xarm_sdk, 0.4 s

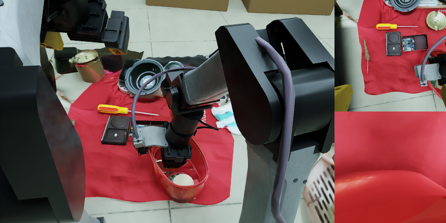R 293 26 16, 10 23 -97, 97 18 14, 18. L 277 174 326, 50 1 -87, -1 -100 -2, 94. Camera -142 7 551, 75 4 -66, 8 -100 3
right.set_servo_cartesian([292.9, 25.6, 16.3, 171.8, -11.7, 102.1])
right.set_gripper_position(159)
left.set_servo_cartesian([276.5, 174.5, 326.4, -178.7, -29.8, -1.2])
left.set_gripper_position(850)

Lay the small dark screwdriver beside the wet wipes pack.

right.set_servo_cartesian([290.8, 23.6, 14.0, 172.3, -11.4, 102.0])
right.set_gripper_position(0)
left.set_servo_cartesian([276.6, 174.5, 326.5, -178.7, -29.8, -1.2])
